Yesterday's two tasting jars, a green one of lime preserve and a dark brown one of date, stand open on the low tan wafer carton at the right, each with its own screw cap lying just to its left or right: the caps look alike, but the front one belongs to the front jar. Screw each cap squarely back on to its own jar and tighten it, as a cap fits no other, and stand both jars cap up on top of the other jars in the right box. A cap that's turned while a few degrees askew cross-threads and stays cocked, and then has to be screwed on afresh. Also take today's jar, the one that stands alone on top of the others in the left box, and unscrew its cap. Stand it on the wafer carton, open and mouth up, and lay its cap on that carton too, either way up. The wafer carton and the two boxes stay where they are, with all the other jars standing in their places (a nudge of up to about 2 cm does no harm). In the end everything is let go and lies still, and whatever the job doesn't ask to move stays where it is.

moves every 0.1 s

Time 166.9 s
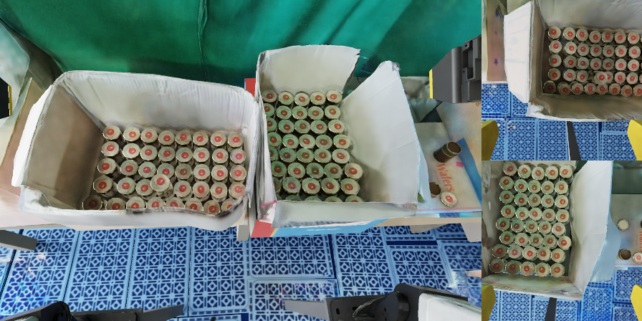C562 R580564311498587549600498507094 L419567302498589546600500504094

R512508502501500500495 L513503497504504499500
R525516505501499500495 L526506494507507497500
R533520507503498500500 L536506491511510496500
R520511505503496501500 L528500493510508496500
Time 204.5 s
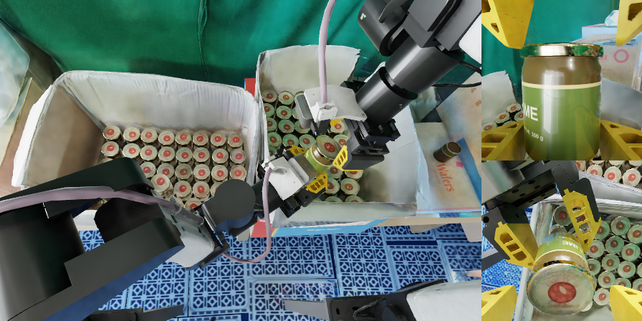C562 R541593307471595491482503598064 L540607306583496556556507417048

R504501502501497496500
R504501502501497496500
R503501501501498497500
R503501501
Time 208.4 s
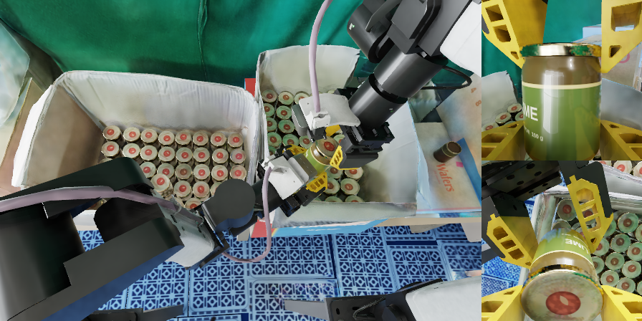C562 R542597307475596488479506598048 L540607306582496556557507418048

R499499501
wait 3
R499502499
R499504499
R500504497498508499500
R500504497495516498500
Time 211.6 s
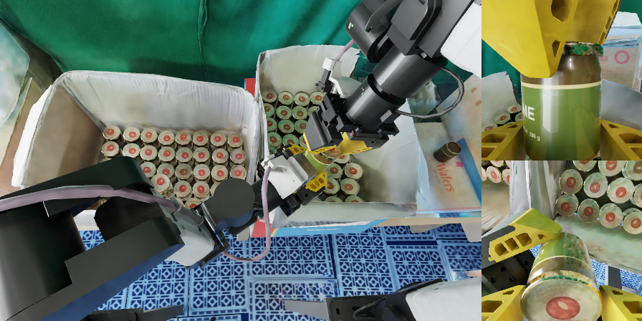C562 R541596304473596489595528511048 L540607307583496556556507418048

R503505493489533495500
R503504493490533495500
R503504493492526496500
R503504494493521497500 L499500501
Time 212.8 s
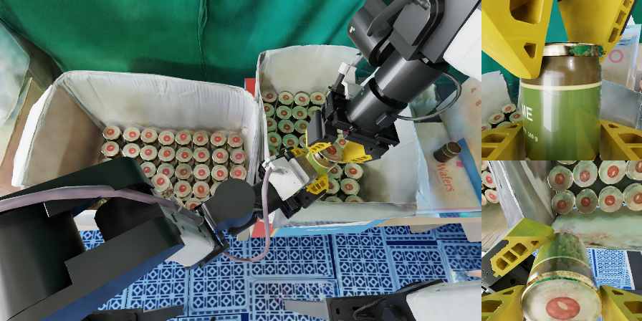C562 R541597303473596489595525483049 L541608305584497554554506416047

R501502499497507499500 L497499504501497500490
R501502499498505499500 L498498504
R500501500499503499500 L498497504
R500501500499503499500 L498497503
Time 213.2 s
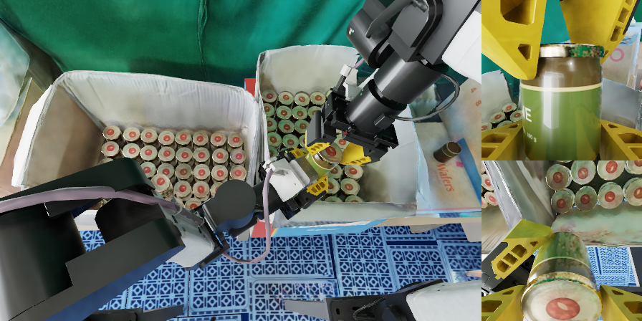C562 R541597302473596489595524479049 L541608305584497554554507416047

L498498503
L498498503
L498498503
L498498503
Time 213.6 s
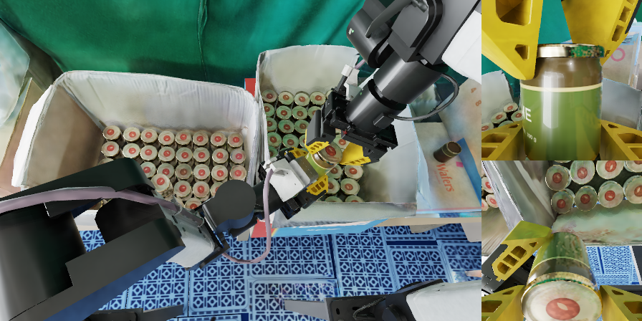C562 R541597302473596489594524477049 L540608305584497554555507416047

L499498502
L499498502
L500498501
hold
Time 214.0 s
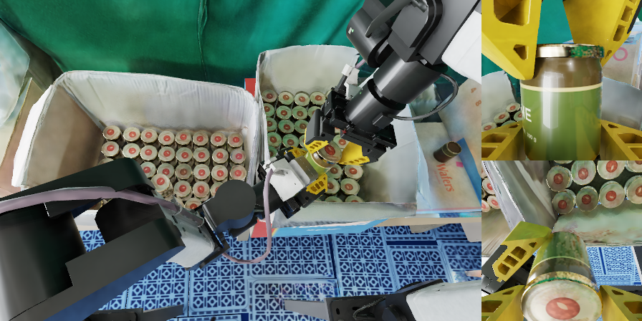C562 R541597303473596489594524476049 L540608306583497555555508417047

hold
R502498500 L500498501499500499535
R503496500 L500498500499500499535
R503496501501496499500 L501500499499501499527
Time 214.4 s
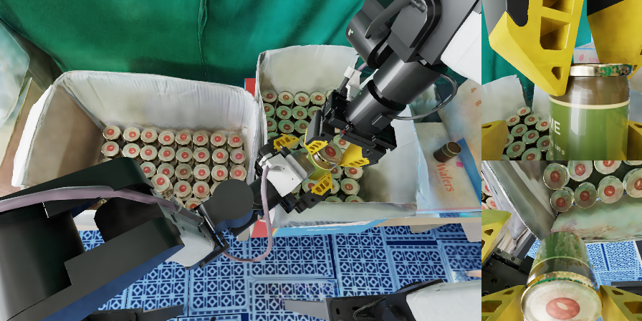C562 R541597302473596488593522471049 L538605308579493561561508421080

R501495503503493500500 L507507491497507502500
R513498511504491501500 L507507491498507502500
R525501520504490501500 L507506491498507502500
R533505529505490499500 L507505491498507501500
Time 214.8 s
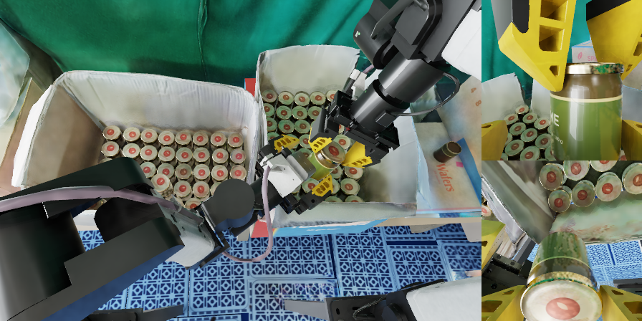C562 R544599304471594485591522464049 L539606308580495560560508420081

R534508535508487497500 L506504492499506501500
R524503530510485497500 L504503493499505500500
R515507532512485496500 L504503495499504500500
R509513537512486494500 L502503496
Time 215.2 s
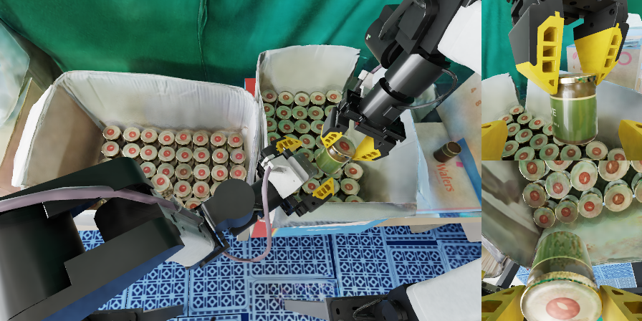C562 R551605310474595483591519464049 L540606307582495557557507418081

R508517539512488493500 L501503498
R507520538510489492500 L500503499
R506521538510489491500 L500502499
R505521538510490490500 L500502500
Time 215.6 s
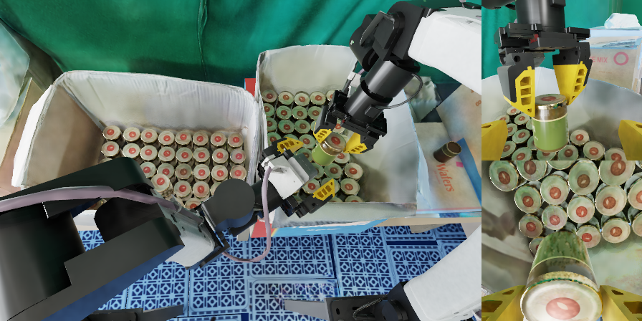C562 R552616319480597485592514464049 L540606306583495556556507417081

R504521539510490490500 L500502500
R502519539510490490500 L500502500
R502517539510490490500 L500502500
R503509531509490492500 L500502500
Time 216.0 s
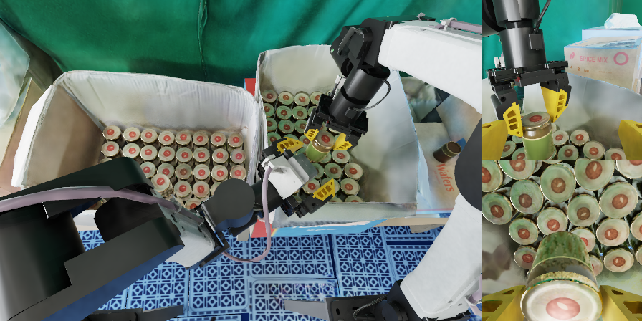C562 R551626326487598487593508463049 L540606306583495556556507417081

R503505529509490492500 L500502500
R503502529509490493500 L500502500
R502503531510489493500 L499502500
R502503528509489494500 L499502501
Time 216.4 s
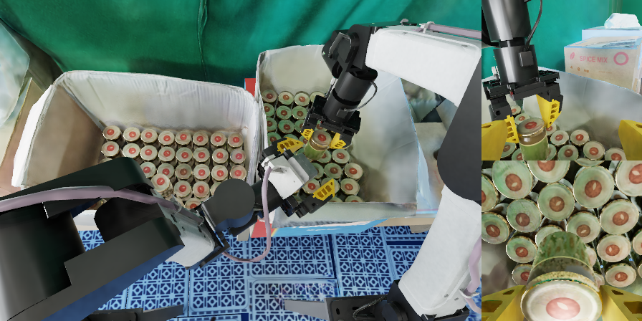C562 R552631330491599488592504462049 L540606306583495556556507417081

R502500526508488494500 L499502500
R501497525508488495500 L500502500
R501497524509488495500 L500502500
R501496524509488495500 L500502500
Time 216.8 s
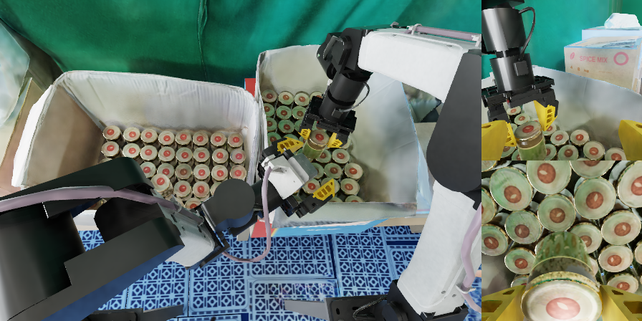C562 R552633333493599488592502462049 L540606306583495556556507417081

R501497524508489495500 L500502500
R501497523508489496500 L500502500
R502494521508488496500 L500502500
R502491519508488497500
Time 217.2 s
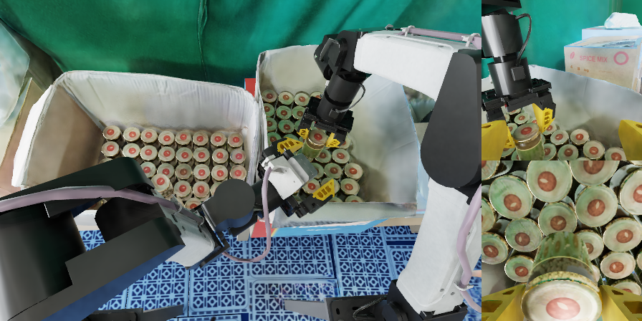C562 R552635334495599488592500461049 L540607306583495556556507417081

R502490518507488497500
R501490518507488497500
R501490518508488497500
R501492514506488497500
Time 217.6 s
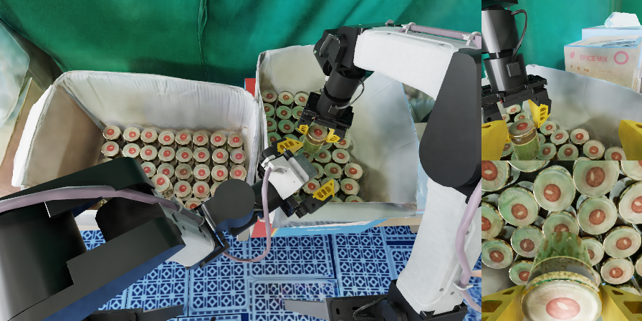C562 R552634337496600492593500463049 L540607306583495556556507417081

R501495508504489498500
R501496505502491499500
R501499501501494500500
R500499501501496500500
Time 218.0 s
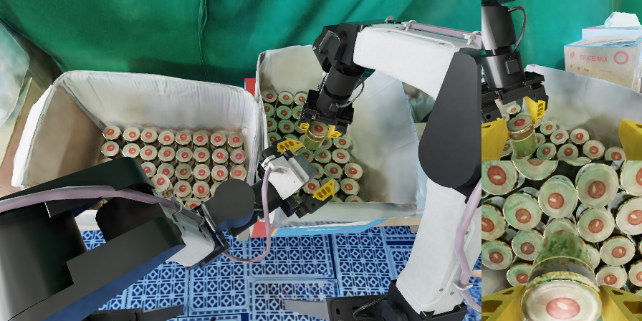C562 R552633338498600494595500470049 L540607306583495556556507417081

hold
hold
hold
hold
